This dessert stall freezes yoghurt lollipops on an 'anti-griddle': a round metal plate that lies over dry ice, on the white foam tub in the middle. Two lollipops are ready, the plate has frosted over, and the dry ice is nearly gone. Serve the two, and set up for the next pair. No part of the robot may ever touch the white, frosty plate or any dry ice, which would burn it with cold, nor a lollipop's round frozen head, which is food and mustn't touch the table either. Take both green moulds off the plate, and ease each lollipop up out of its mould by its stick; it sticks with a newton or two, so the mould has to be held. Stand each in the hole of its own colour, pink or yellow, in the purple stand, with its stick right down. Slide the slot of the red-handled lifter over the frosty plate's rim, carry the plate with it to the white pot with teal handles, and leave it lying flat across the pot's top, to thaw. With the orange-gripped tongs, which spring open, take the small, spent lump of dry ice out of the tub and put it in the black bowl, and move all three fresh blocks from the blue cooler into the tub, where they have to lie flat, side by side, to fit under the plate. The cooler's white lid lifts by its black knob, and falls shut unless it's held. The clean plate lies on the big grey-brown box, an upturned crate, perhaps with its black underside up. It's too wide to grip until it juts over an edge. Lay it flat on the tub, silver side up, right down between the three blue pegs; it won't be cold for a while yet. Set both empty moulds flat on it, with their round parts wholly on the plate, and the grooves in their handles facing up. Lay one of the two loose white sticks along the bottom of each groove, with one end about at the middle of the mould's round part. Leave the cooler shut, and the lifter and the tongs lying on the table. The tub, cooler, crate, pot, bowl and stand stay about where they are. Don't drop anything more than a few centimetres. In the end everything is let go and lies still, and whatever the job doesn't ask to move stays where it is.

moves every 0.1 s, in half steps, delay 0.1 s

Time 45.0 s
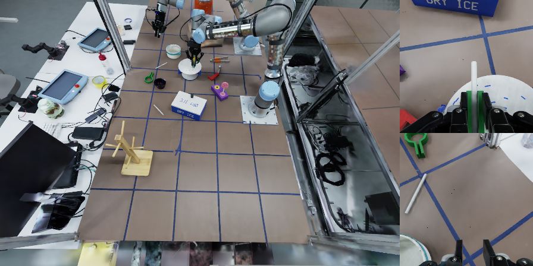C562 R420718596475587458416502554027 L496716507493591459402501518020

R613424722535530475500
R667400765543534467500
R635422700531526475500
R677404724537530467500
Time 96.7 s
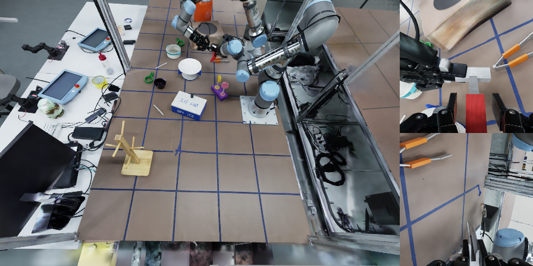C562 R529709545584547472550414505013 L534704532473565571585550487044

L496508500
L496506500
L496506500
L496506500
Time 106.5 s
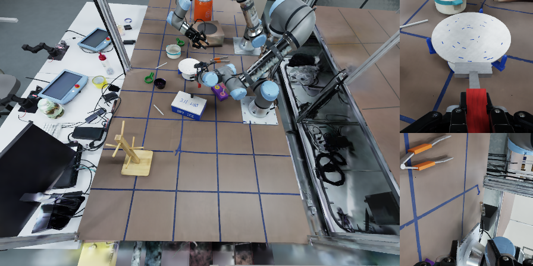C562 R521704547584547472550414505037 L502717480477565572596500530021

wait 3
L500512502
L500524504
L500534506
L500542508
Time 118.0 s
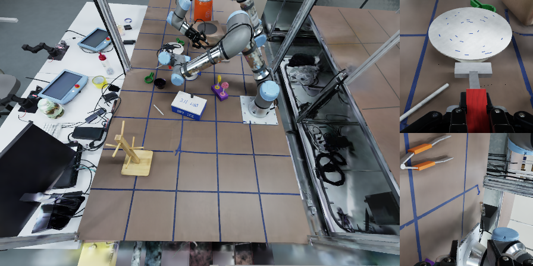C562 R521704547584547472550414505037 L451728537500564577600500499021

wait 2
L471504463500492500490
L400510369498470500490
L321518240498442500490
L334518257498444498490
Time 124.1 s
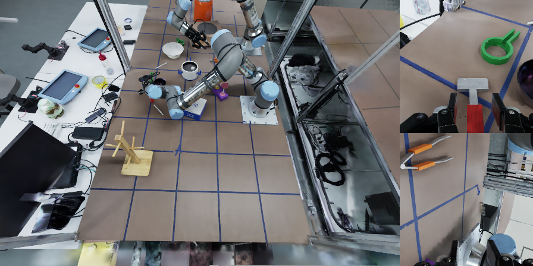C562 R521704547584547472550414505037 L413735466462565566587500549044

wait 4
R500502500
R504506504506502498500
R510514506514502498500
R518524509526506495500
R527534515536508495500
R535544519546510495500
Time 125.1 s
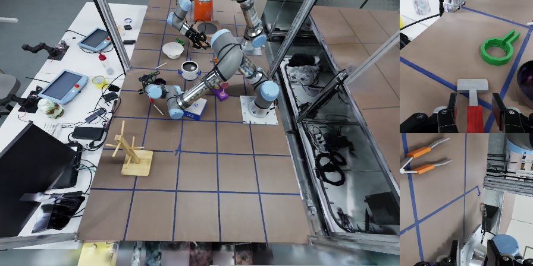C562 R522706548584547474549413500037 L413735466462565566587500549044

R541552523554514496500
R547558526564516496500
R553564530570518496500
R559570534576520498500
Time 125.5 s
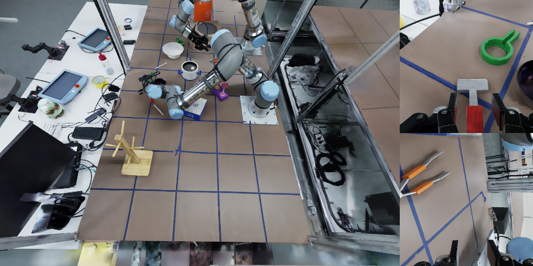C562 R527712551584550480547414479037 L413735466462565566587500549044

R563572538580524499500
R565574540584526501500
R567576544586528503500
R567574544586528505500
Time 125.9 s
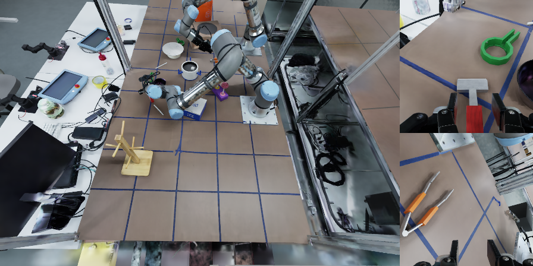C562 R534721555583555489542426448037 L413736467462565566587500549044

R568574546586530509500
R566570546582530511500
R564566546580530513500
R561562544576528514500
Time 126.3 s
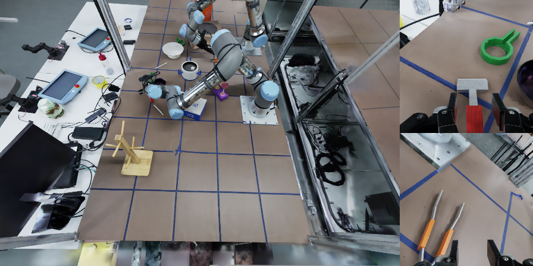C562 R542730560581559500536451421037 L413736467462565566587500549044

R557556542570528514500
R553550540564526514500
R547544536556524514500
R541536531548520514500
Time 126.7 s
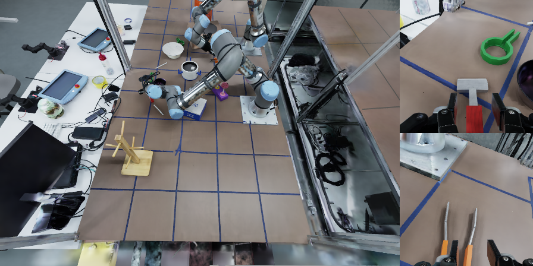C562 R549737566578562509528479406037 L413736467462565566587500549044

R533528525538516511500
R523520517528512509500
R514512512518508505500
R508508506510504504500
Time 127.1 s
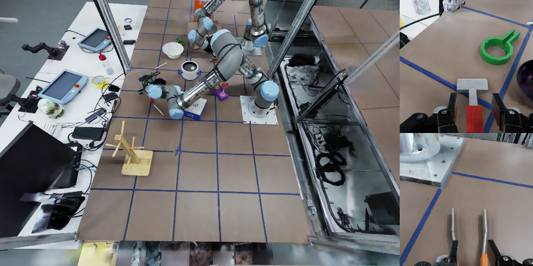C562 R553740569576564514521497402037 L413736467462565566587500549044

R504504504
hold
hold
hold
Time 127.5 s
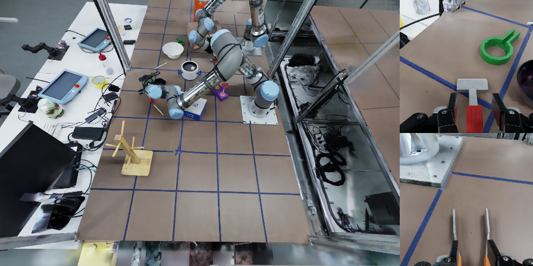C562 R554741569575564515520500402037 L413736466462565566587500549044

hold
hold
hold
R500500498500500500524
R500500498500500500524
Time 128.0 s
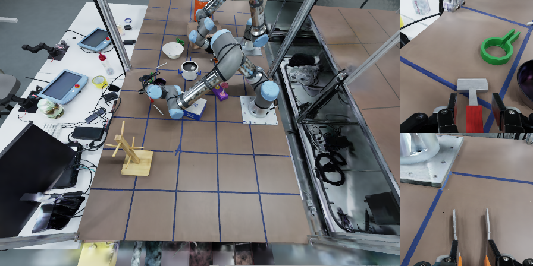C562 R554741569575564516520500402037 L413736466462565566587500549044

R500512498500500500524
R500524498500500500524
R500536498500500500514
R502538500
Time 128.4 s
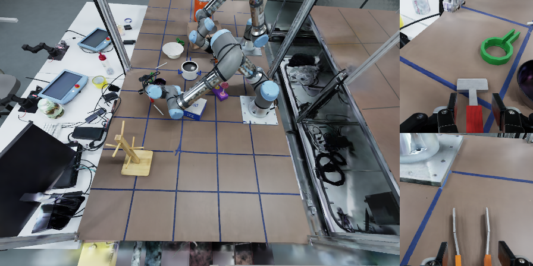C562 R553742569575564516520500402061 L413736466462565566587500549044

R504536500
R504534500
R504530500
R502528500
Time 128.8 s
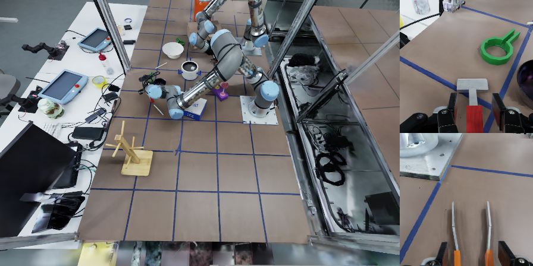C562 R554746569575564516520500402061 L413736466462565566587500549044

R502520500
R502514500
R502508500500500498482
R500506500500500498482
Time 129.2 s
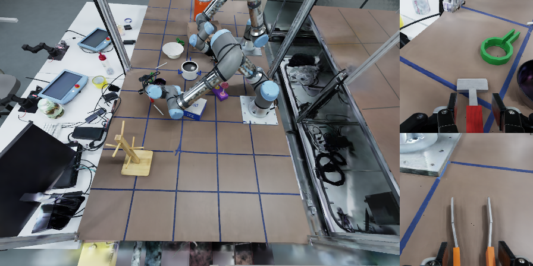C562 R554749569575564516520500402061 L413736466462565566587500549044

R502504500500500500482
hold
R500502500500500500492
hold
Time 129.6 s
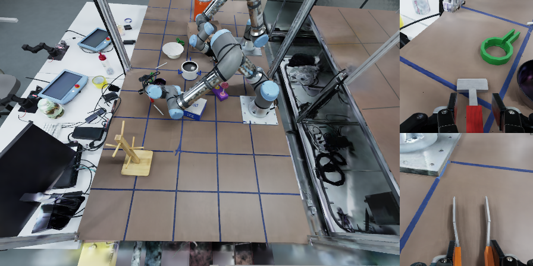C562 R554749569575564516520500402043 L413736466462565566587500549044

R500488500
R500476500
R500464500
R498454500
R498450500
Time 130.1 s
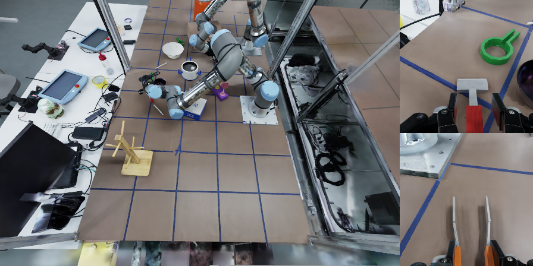C562 R554747569575564516520500402043 L413736466462565566587500549044

R498448500
R498448500
R498450498
R498454498
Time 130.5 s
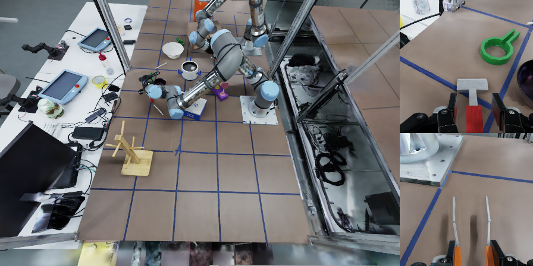C562 R554742569575564516520500402043 L413736466462565566587500549044

R498464498
R498476500
R500484500
R500490500
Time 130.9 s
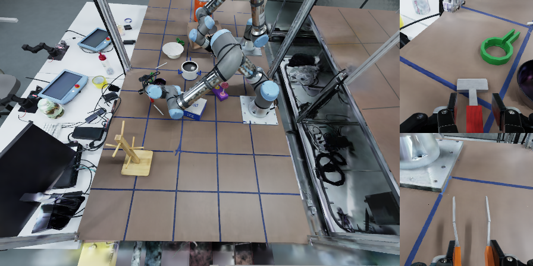C562 R554738569575564516520500402043 L413736466462565566587500549044

R500492500
R498494500
R498496500
hold
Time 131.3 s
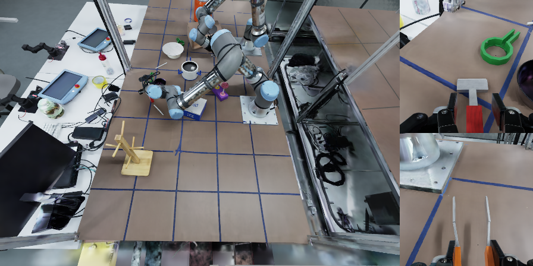C562 R554737569575564516520500402043 L413736466462565566587500549044

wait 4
R488498496502502506500
R455490483509504520500
R411474461519508541500
R360448435526514565500
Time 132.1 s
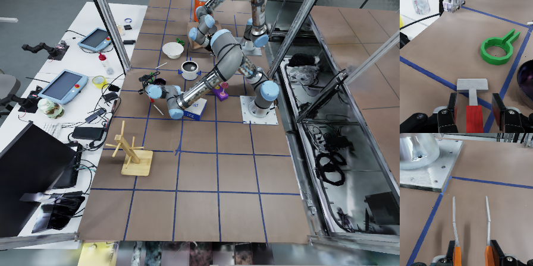C562 R552736569573566516520502402043 L413736466462565566587500549044

R319416404531522585500
R292378379529530601500
R335394397521526581500
R338370385515530586500
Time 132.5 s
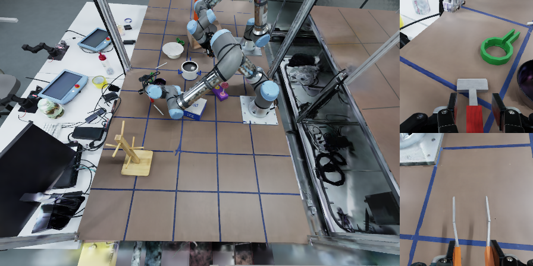C562 R533728559551584521509519402043 L413736466462565566587500549044

R354356383509532582500
R368350384503534578500
R397368401500528564500
R432404430497520544500
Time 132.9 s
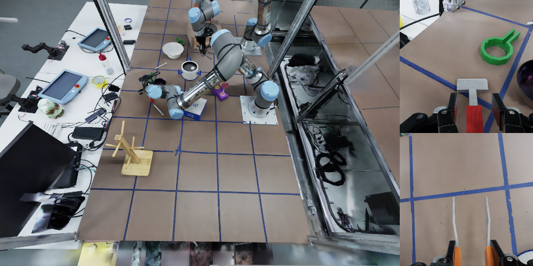C562 R514712545523595521489524403043 L413736466462565566587500549044

R461440457497512526500
R479468477498506514500
R490484488498504506500
R496492494
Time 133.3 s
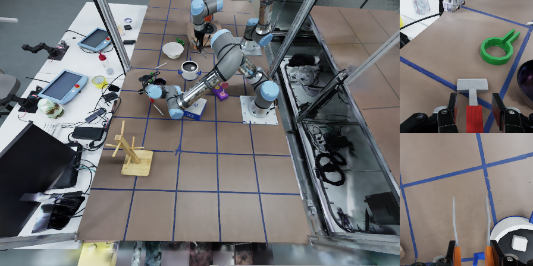C562 R508703539510598519479520404043 L413736466462565566587500549044

R498496498
hold
hold
hold
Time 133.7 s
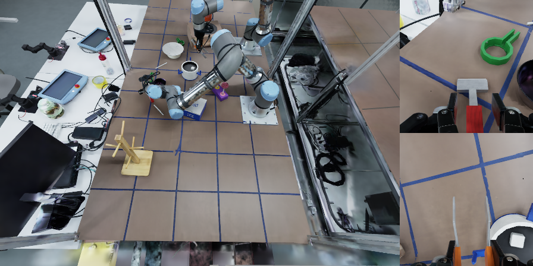C562 R507702538509598518478520404043 L413736466462565566587500549044

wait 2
R490506494500502504500
R465516479499508516500
R433528460495516532500
R404540439491524546500
R388544426488530554500
R389538424484532555500
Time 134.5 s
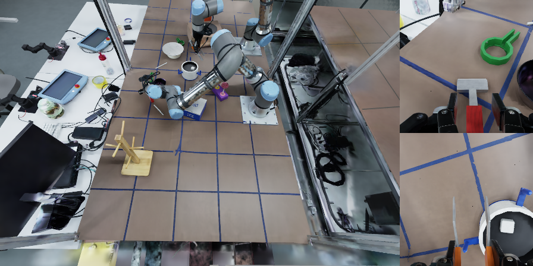C562 R500705534499599516471515405043 L413736466462565566587500549044

R410530435485526546500
R441520456489518532500
R465514473493512518500
R484510487496506508500
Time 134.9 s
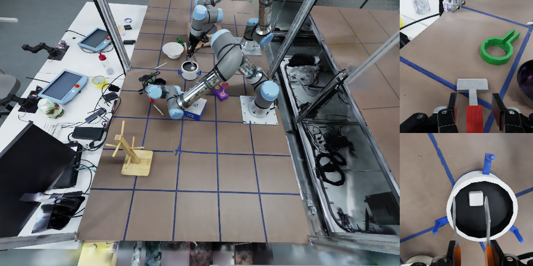C562 R489708526481597511459502409043 L413736466462565566587500549044

R494508494
R498508496
R500508498
R500506500
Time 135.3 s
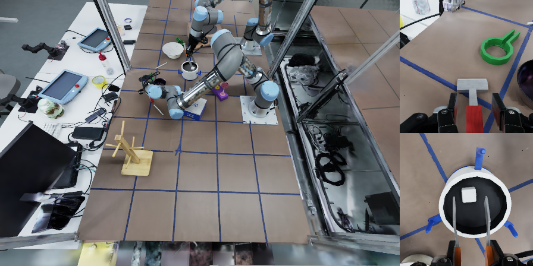C562 R487708525478597510457500410043 L413736466462565566587500549044

R500504500
hold
hold
hold
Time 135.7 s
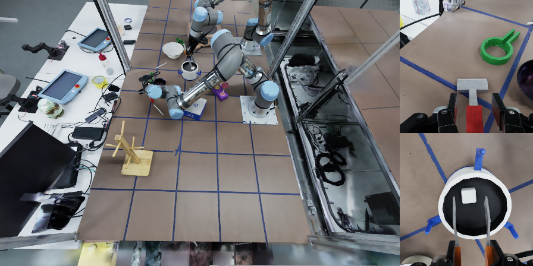C562 R487709525478597510457500410043 L413736466462565566587500549044

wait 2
R500500500500494502500
R498502498500488502500
R496510496500486502500
R496516496500484502500
R496524498500488502500
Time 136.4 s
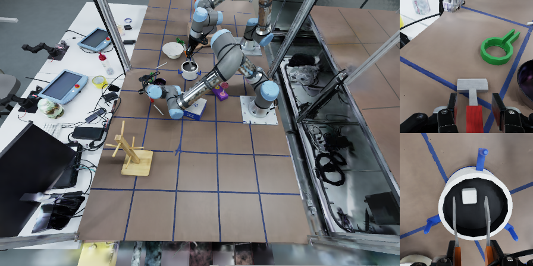C562 R487710525478597510460500408043 L413736466462565566587500549044

R498534498500492502500
R498538500
R498538500
R498532500
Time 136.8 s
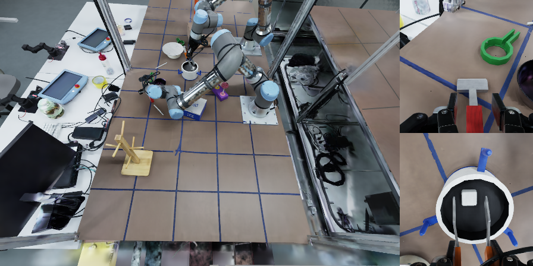C562 R487713525477597509464500407043 L413736466462565566587500549044

R498528502
R500520502
R500514502
R500508502500500500488
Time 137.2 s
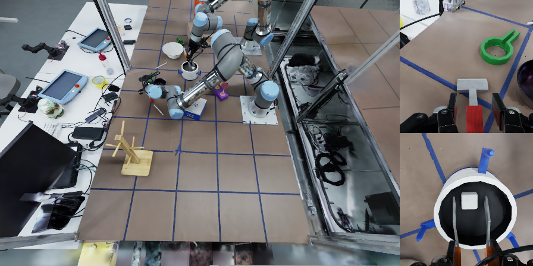C562 R487716525477597509465500406043 L413736466462565566587500549044

R498504502500500500488
R498504502500500500488
hold
R498502502500500500495
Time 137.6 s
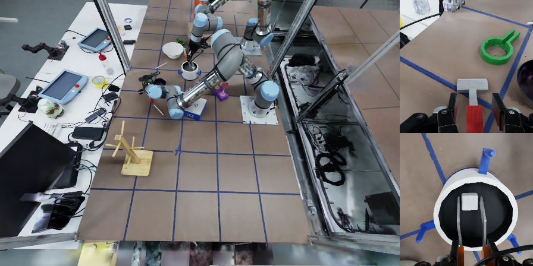C562 R487717525477597509465500406035 L413736466462565566587500549044

hold
R500488502
R500476502
R500464500
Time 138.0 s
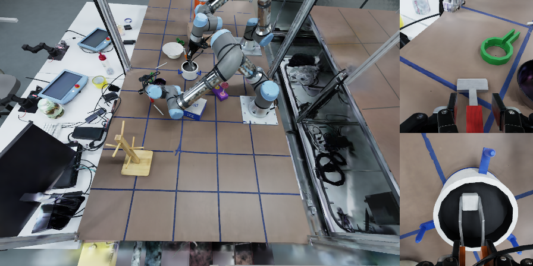C562 R487717525477597509465500406033 L413736466462565566587500549044

R500452500
R498444498
R498444498
R498442498
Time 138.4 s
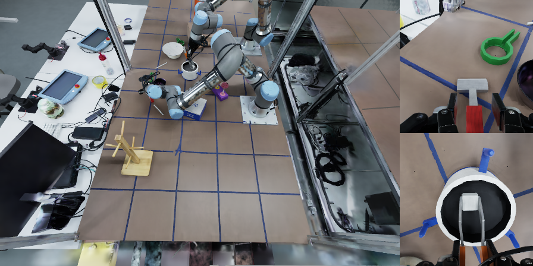C562 R487713525477597509465500406033 L413736466462565566587500549044

R500446498
R500446498
R500446500
R500444498
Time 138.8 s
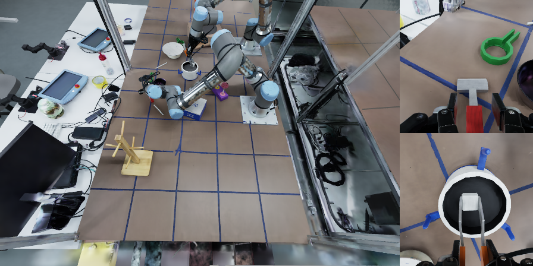C562 R487708525477597509465500406033 L413736466462565566587500549044

R500446498
R500458498
R500468498
R502478498
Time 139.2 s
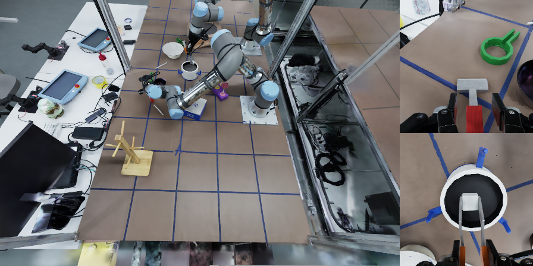C562 R487703525477597509465500406033 L413736466462565566587500549044

R502484498
R502488498
R502490498
R500492498
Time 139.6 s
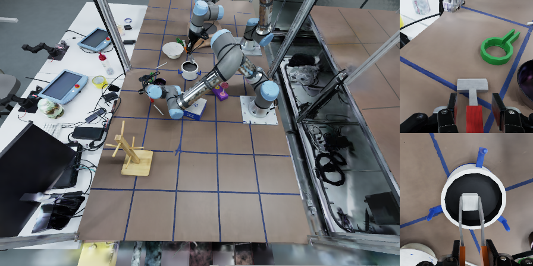C562 R487701525477597509465500406033 L413736466462565566587500549044

R500494498
R500496498
hold
hold
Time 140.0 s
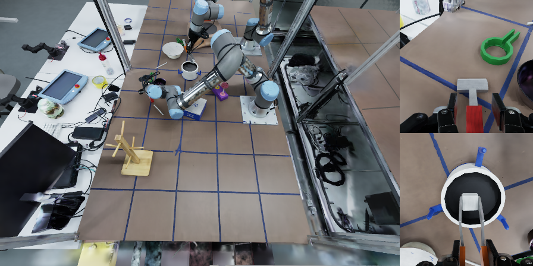C562 R487700525477597509465500407033 L413736466462565566587500549044

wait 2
R494502494
R473500481500492500500
R443500462500484500500
R406504437500472500500
R371506414498460502500
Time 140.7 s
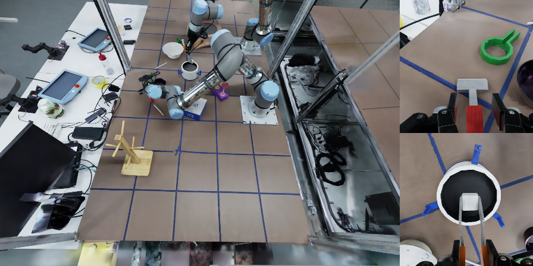C562 R484699523476597508467500406033 L413736466462565566587500549044

R341512395498450502500
R320520384498444504500
R308530378500438506500
R304540378500436508500
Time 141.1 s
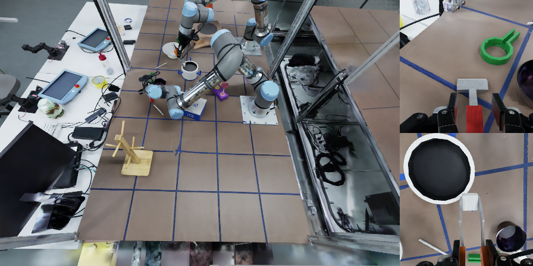C562 R467700510474597502486498401033 L413736466462565566587500549044

R310550382500434510500
R324558392500436510500
R343562403500440510500
R367562420502448510500
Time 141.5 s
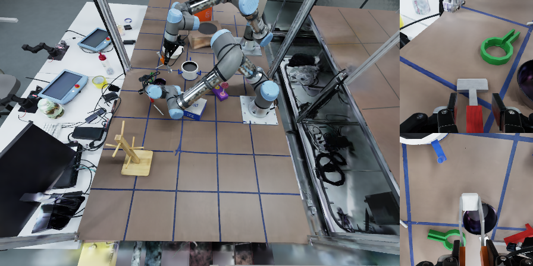C562 R444704495471595494513498401033 L413736466462565566587500549044

R394556437502456508500
R423546458502468506500
R449534476502480504500
R470524489500488502500
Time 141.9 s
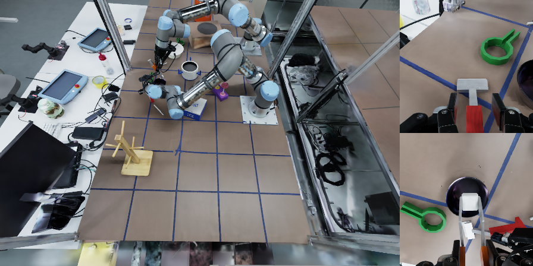C562 R431710486469594489532500405033 L413736466462565566587500549044

R482516499
R488512502
R490508506
R492508506
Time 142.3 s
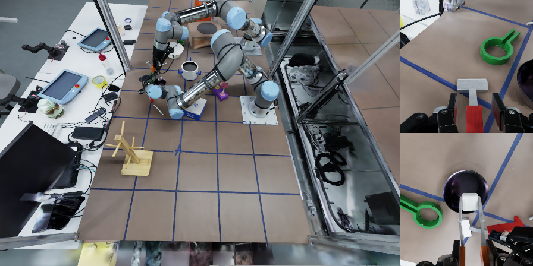C562 R429712484469594488536500407033 L413736466462565566587500549044

R494506506
R496504506
R498502504
hold
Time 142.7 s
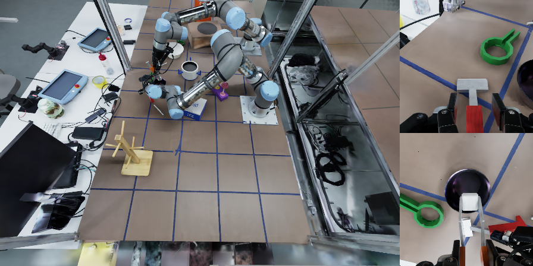C562 R428712485469594488536500407033 L413736466462565566587500549044

hold
hold
hold
hold
hold
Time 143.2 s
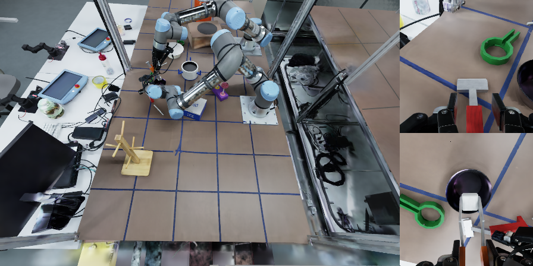C562 R428713485469594488536500407033 L413736466462565566587500549044

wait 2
R498510496502502498500
R496522496502502496500
R494532494502502494500
R494544492504502492500
R494548492504502492500
R494544494502500492500
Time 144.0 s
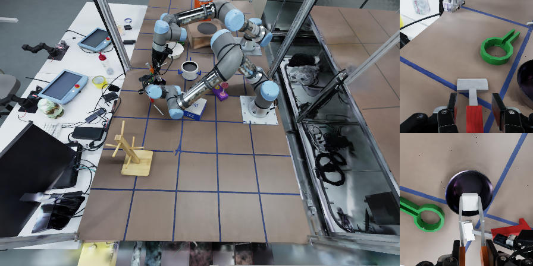C562 R427716485471595489535500406033 L413736466462565566587500549044

R496544494
R498546496
R498548498
R498546498
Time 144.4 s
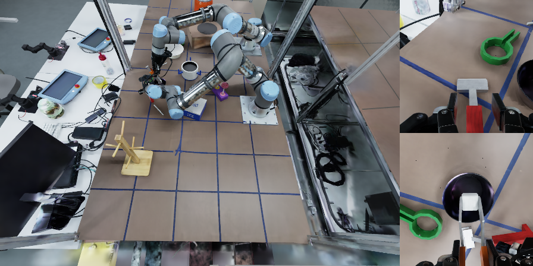C562 R427721484473596490535500406033 L413736466462565566587500549044

R498544500
R498542500
R498536502
R498534502
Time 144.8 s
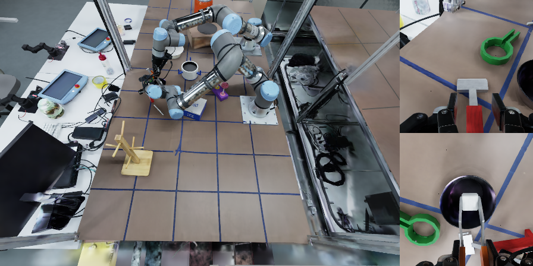C562 R427725484473596490535500406033 L413736466462565566587500549044

R498526502
R498518502
R498512502502500500510
R498508502502500500510
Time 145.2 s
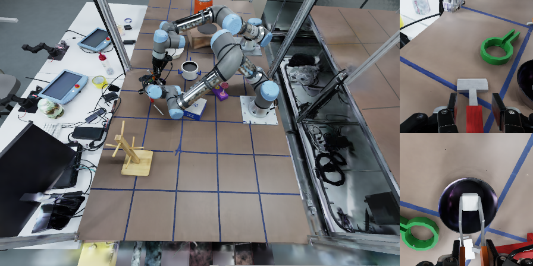C562 R427728484473596490535500406033 L413736466462565566587500549044

R498506502502500500510
R498502502500500500510
R498488500
R500474500
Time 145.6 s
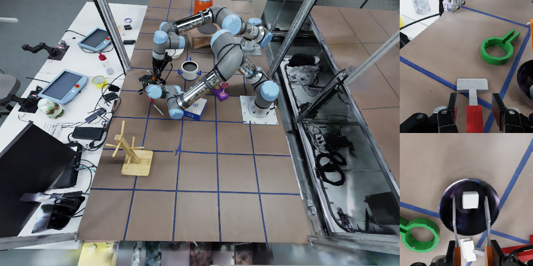C562 R427729484473596490535500406043 L413736466462565566587500549044

R500462500
R500454500
R500446500
R500440500
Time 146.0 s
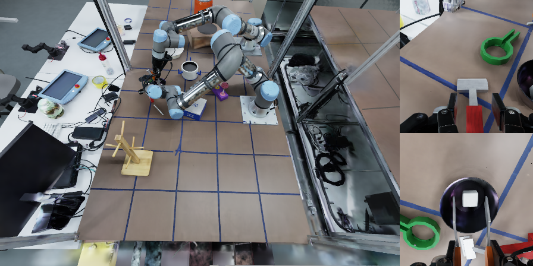C562 R427727484474596490535500406043 L413736466462565566587500549044

R500438500
R500444500
R500446500
R500448498
